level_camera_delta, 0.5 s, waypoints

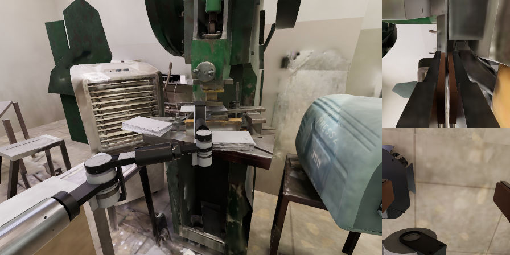R 543 203 -1, 1 100 -1, 94 -1 -33, 74. L 27 236 851, -5 0 100, 0 100 0, 2. Base. Head 19 20. Camera 358, 0 35 94, 100 0 0

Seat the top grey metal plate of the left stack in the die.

R500500500 L500500492500499500515 B500500500 E500500
